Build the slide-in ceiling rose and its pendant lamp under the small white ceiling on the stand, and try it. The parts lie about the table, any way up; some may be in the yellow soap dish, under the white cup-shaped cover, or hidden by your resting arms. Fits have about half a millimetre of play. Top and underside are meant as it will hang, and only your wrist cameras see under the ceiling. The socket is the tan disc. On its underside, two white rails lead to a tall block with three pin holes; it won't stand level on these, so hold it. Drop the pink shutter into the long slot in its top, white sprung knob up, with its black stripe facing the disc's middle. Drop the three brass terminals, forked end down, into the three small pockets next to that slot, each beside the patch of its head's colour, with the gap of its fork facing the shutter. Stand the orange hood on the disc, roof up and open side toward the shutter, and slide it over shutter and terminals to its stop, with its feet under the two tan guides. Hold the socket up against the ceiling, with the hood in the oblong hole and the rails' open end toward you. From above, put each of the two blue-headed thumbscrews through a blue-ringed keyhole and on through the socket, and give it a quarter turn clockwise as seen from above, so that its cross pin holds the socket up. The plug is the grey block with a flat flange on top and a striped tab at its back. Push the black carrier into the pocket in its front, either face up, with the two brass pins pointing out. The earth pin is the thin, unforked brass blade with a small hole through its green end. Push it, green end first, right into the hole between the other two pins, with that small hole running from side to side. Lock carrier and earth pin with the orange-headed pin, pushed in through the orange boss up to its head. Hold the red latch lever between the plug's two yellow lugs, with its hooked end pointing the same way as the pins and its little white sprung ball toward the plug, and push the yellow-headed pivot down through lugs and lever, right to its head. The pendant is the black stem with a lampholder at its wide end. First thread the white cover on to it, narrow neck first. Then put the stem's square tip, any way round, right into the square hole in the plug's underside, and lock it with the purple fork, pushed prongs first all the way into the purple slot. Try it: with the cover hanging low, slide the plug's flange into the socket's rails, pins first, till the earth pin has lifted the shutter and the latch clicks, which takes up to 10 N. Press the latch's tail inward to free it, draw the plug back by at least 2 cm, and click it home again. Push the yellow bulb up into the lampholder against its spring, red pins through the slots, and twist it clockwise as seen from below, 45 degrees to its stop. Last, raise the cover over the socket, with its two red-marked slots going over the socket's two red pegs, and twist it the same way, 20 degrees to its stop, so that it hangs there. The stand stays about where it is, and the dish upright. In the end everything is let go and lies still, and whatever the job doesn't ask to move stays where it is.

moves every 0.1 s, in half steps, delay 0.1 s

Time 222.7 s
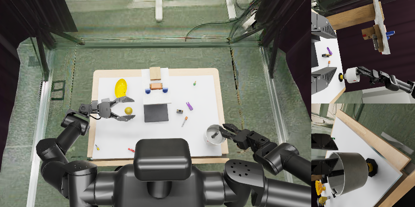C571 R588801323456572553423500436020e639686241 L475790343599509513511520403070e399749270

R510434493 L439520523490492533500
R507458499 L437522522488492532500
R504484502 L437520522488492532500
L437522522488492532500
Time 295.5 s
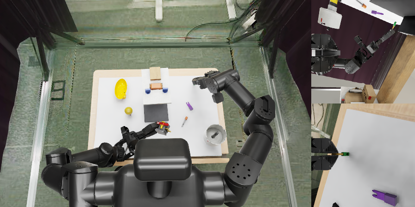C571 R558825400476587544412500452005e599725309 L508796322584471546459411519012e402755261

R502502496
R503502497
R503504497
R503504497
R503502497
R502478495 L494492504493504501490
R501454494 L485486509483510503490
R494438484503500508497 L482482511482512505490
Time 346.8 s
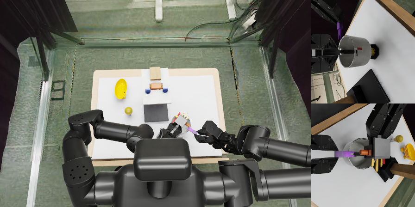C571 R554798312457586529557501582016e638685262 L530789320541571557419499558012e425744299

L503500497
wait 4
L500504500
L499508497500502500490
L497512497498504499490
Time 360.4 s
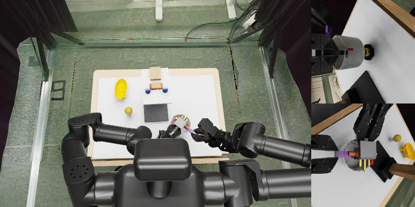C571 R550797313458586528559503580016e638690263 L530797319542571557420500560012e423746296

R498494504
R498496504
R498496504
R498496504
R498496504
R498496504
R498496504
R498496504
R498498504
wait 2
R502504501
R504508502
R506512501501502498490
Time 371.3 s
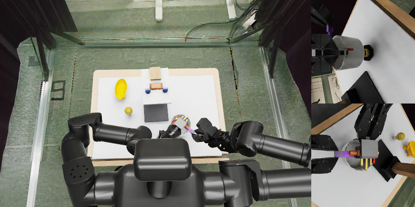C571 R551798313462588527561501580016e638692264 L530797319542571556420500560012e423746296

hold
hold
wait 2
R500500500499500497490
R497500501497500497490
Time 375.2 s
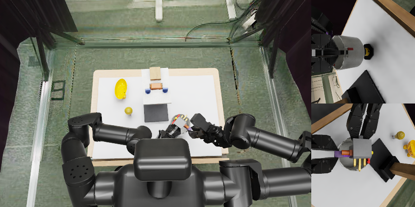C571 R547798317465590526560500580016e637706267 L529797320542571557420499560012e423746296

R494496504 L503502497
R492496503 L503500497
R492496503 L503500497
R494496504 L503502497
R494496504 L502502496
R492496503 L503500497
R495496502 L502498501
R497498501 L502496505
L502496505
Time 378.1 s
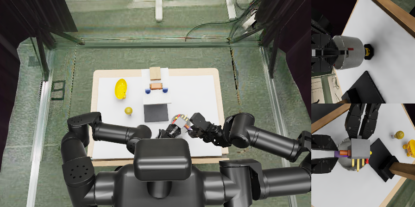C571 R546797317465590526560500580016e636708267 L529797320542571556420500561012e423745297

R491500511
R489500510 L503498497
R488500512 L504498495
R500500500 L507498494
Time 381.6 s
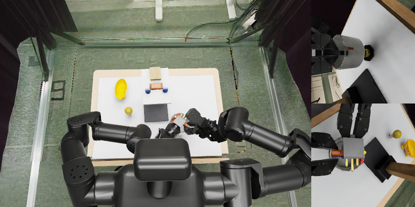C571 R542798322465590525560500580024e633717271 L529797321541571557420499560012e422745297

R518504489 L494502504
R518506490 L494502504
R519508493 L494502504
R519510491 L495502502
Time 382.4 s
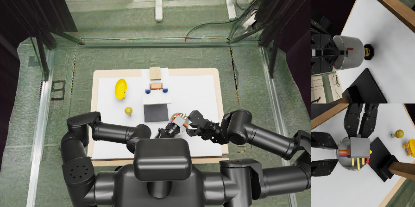C571 R545799320465590526560500580025e635713269 L528797322541571557420499559012e422745297

R508506497
R508506497
R508506497
R510506498
R510506498
R508504497
R507504499
R507504499
R507502499
R507502499
R507504499
R507504499
R507502499
R507502499
R507504499
R507504499
R505502498
R505502498
R507502499
R507504499
R506502501
R505502498
R503504497498500499476
R504506495498500499476
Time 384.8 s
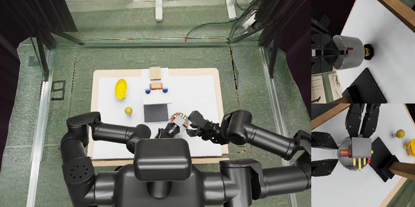C571 R545799320466591525560500580021e635713269 L528797322541571557419498559012e422745297

R500504500500500500483
R498502505
R497502507
R498502510
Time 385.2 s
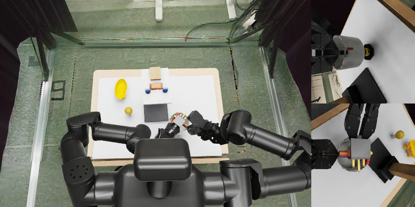C571 R544799320465590525559501580000e634714269 L528797322541571557419498559012e422745297

R497500512503498499500
R496500514
R494498513
R492496514503500503500
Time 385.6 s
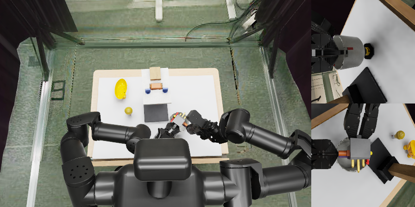C571 R543800321466591524558500581000e633716270 L528797322540571558419498559012e422745297

R494496513 L503500497
R500500500500500500500 L507500494
R500500500 L508500493
L505500494
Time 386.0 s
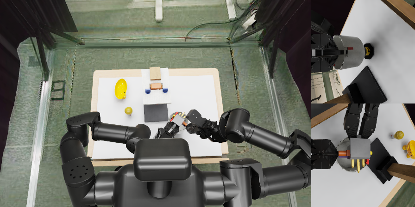C571 R543800321465590524558501581000e633716270 L527797323540571558419498558012e422745296

L505500494
L507500494
L507500494
L507500494
L505500494
R518488490501500503520 L505500494
R534478478501500503520 L507500494
R541488488495494511518 L507500494
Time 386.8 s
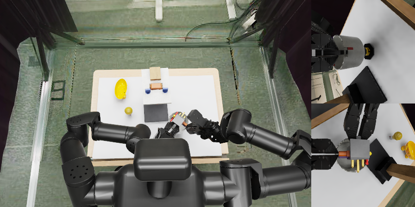C571 R544798320463589525558502581008e635712269 L527797323540571558419498558012e422745296

R536502499490488522507 L504500495
R537516515489490524500 L504500495
R532524512487490523500 L504500495
R523522517488490525500 L503476497497496501490
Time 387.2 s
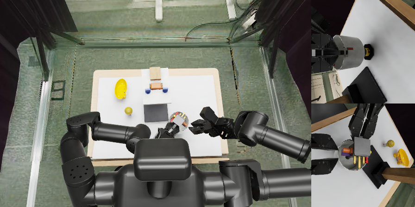C571 R547796322445582516549516586020e638697265 L527797323540571558419498559012e422745297

R521522521488490525500 L501454498497492501490
R521522523488490525500 L500446509498480499490
R517520521490490526500 L501446518499468497490
R514516513493496515500 L497454521494464499490
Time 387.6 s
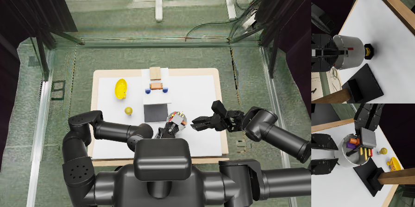C571 R549798326428570505536531588020e638701265 L525791322532574559413498549012e425745298

R512514503 L492460523492466503490
R505506498 L474454532497470507490
R506504496 L458450534501476512490
R504504495 L461454533504482511490e495392574
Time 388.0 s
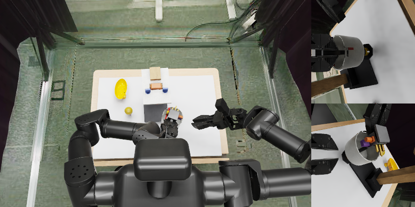C571 R550800327425567503534534588020e637705265 L520785326513579560404495528012e431743301

R506504496 L458454520512478503490
R506504496 L453460507514474498490
R506504496 L464470501512484499490
R506504496 L474474499510484498490e539380535
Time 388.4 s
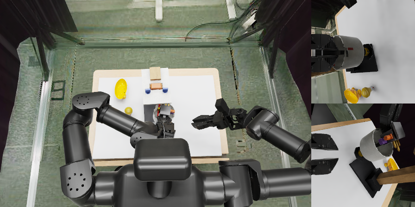C571 R550800327425567503534534588020e637705265 L511778328501577564401493511012e432719314

R506504496 L476478494509478495490e558378531
R503504497 L478476499511482496490
R503502499 L487484501507492499490
L496484505505496498490e521460503
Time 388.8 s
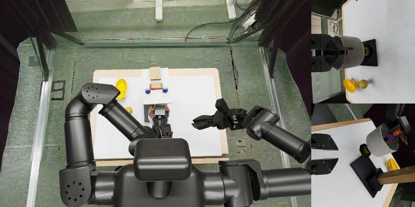C571 R550800327426567503534534588020e637705265 L506775327494574567400495496012e440701319

L499482506503496497490e514466502
L500478509503496497490
L500480509503496497490
L500480509503496497490
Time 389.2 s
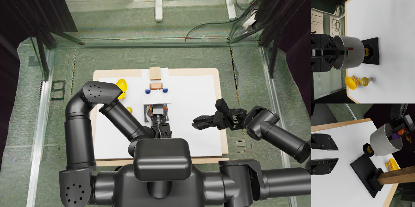C571 R550800327426567502534535587020e637705265 L504773328492573568400496493012e442695319

L500480509503496497490e512464499
L501484507e516462499
L506488505
L505492502
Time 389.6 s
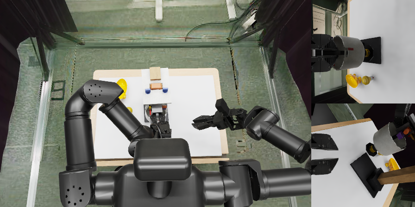C571 R550800327426567502534535587020e637705265 L503771329490573568401497489012e443691319

L506494501
L506494501
L506494501
L507494503
L507494503
L506496501
L506496501
L505496502
L504496502
L504496502
L505496502
L505496502
L504496502
L504496502
L505496502
L505496502
L504496502
L504496502
L504496502
L505496502
L505496502
L506492507502498496490
L506490511504498495490
L506490511
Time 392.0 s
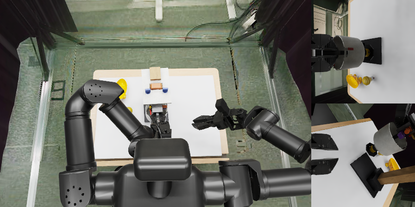C571 R550800327426567502534535587020e637705265 L504770329491572569401498489012e443690319

L502496505e505486498
Le505488498
hold
hold
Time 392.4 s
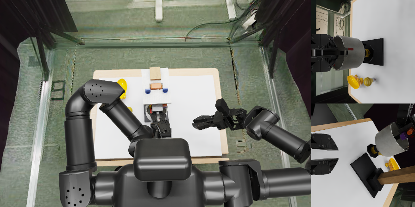C571 R550800327426567502534535587020e637705265 L504769330491572569401499489012e444689319

hold
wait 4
L499500502
L498500504
L497500507
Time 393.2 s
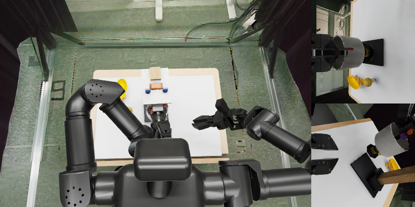C571 R550800327426567502534535587020e637705265 L504769330492571570401499489012e444688319

L495500511e499480497
L494500513e499476497
L497498512
L497500512
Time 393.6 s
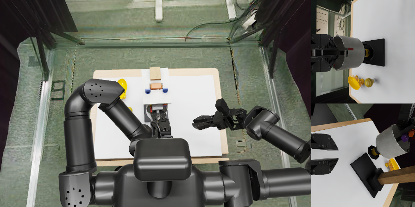C571 R550800327426567502534535587020e637705265 L504769332492571570401499489012e444686318

L497500516
L496498514
L498496514e497486497
L497498516e497484497
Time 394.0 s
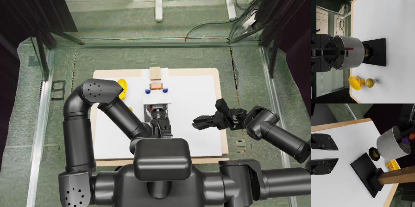C571 R550800327426567502534535587020e637705265 L504770334492572569401499490012e443685318

L497498512
L497500512
L497500516
L496498514
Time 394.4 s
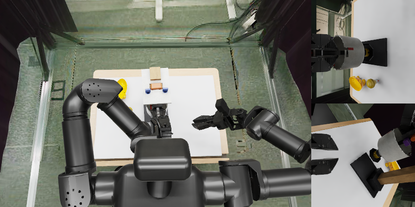C571 R550800327426567502534535587020e637705265 L504769336492571569401499490012e443683318

L496498514
L497500516
L498500514
L500500500500500500490
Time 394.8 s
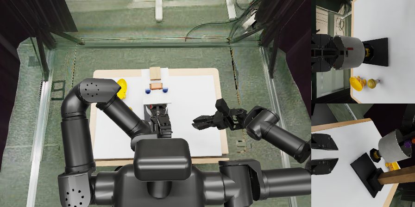C571 R550800327426567502534535587020e637705265 L503770338492572569401499490012e442683318

L500500500
hold
hold
hold
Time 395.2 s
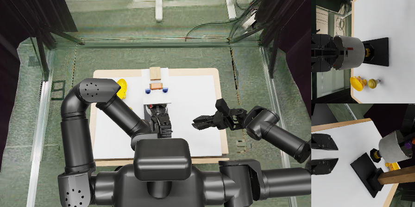C571 R550800327426567502534535587020e637705265 L503770338492572569401498490012e442683318

hold
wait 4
L498500504
L497498507501498498490
L494498508
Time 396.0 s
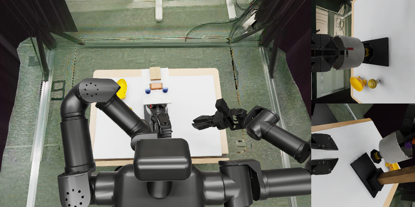C571 R550800327426567502534535587020e637705265 L503769338492572569400498490012e441683318

L494498508
L492498512
L493498516
L493498515
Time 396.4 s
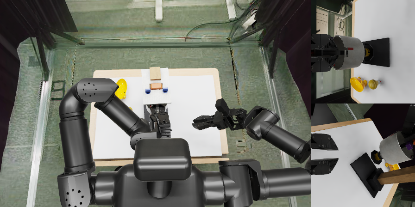C571 R550800327426567502534535587020e637705265 L503769339493572569400499490012e440683318

L495498515
L494498517
L495498515
L494498513
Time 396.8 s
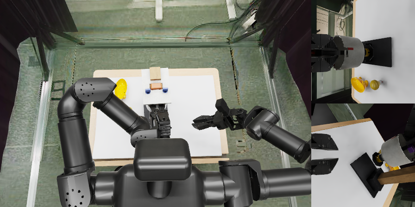C571 R550800327426567502534535587020e637705265 L503770342493572569400499490012e439683317

L495498515
L495498515
L496498509
L495498506
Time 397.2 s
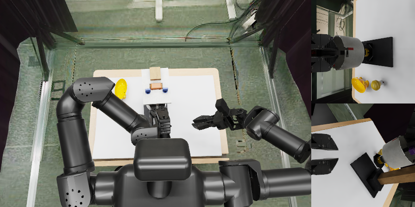C571 R550800327426567502534535587020e637705265 L502770343493572569400499490012e438683317

L495498506
L495498506
L495498506
L495498506
L495498506
L495498506
L497498503
L496498498503496499490
L495498496
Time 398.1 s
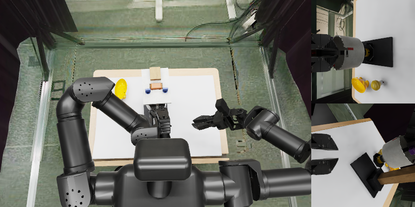C571 R550800327426567502534535587020e637705265 L502769343493572569401499490012e438683317

L497498492
L496500494
L495500496
L495500496
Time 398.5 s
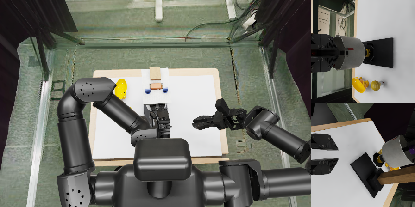C571 R550800327426567502534535587020e637705265 L502769343493571570401500489012e439683317

L497500497
L496500498
L496500498
L496500498
L495500496
L496500494
L498500490
L498500490
L497500492
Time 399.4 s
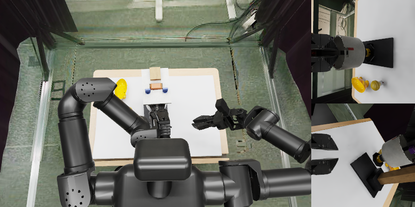C571 R550800327426567502534535587020e637705265 L502769342492571570401500489012e439683318

L498500495
L498500495
L498500495
L498500495
L498500495
L498500495
L498500495499500502514
L498500495499500502508
L498500495499500502506
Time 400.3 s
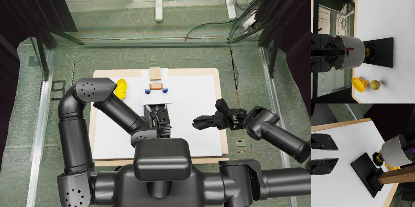C571 R550800327426567502534535587020e637705265 L502769342492571570401500488016e439683318

L498502495
L500502496
L499502497
L499506493
L497508488502502501500
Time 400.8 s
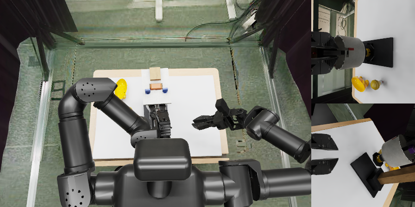C571 R550800327426567502534535587020e637705265 L502769342492571570401500488019e440683318

L497512483
L495514482
L497510488
L497508492
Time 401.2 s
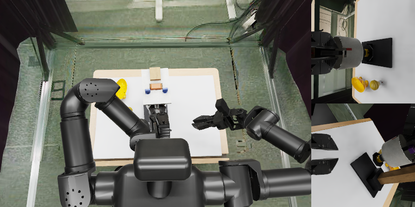C571 R550800327426567502534535587020e637705265 L503769340493570571401500489019e441683318

L495506496
L495506496
L497506497
L497506497
L497506497
L497506497
L497506497
L496504498
hold
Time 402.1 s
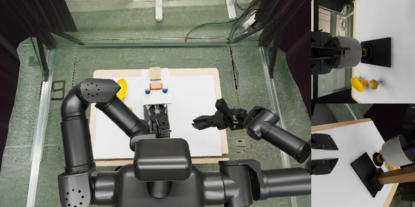C571 R550800327426567502534535587020e637705265 L502770339492570571401500490019e442684318

hold
hold
L498500499499500502534
L498500499499500502534
L500500500500500500527
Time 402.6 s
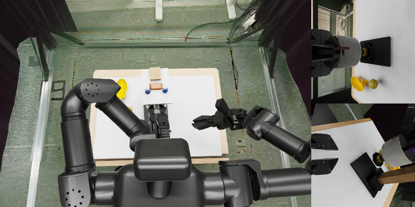C571 R550800327426567502534535587020e637705265 L502771339492570571401499490035e442684318

L502498501500500500511
hold
hold
hold
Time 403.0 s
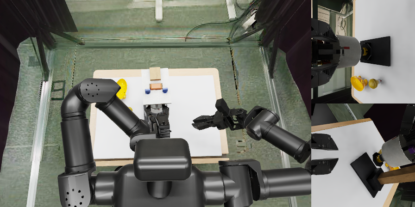C571 R550800327426567502534535587020e637705265 L502771339492570571401499490053e441684318

hold
L496500500
L489500500
L486500498
L483500499500502500500
L488500508
L492500514
